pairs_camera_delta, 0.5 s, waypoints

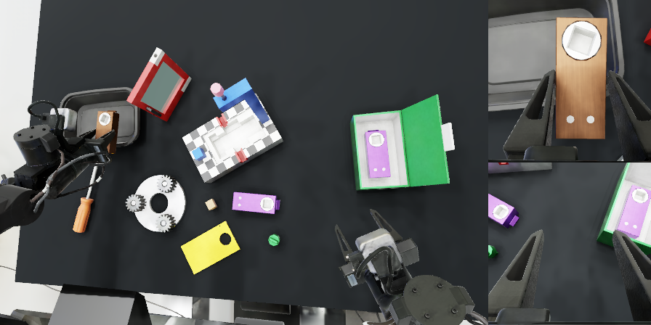R 183 99 519, -20 -66 72, 89 -43 -15, 55. L -325 -66 735, 20 -56 80, 98 6 -19, 40. Camera 730, -22 -11 -97

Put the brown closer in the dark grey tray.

R: position x=+0 y=+0 z=+0 rotation rx=+0.0 ry=+0.1 rz=+0.0 grip=+1 | L: position x=-16 y=-36 z=+26 rotation rx=+0.1 ry=+1.3 rz=-6.3 grip=-40
